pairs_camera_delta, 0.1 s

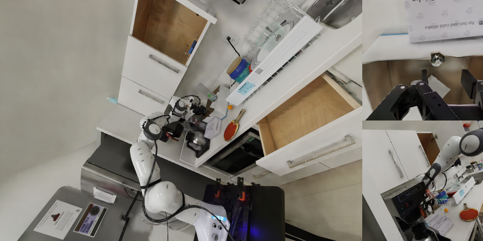R 225 -65 1297, 91 31 28, -39 37 84, 50. Camera 512, -89 -43 -16

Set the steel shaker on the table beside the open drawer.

position x=-5 y=-6 z=+0 rotation rx=-2.0 ry=+0.1 rz=-1.9 grip=-1
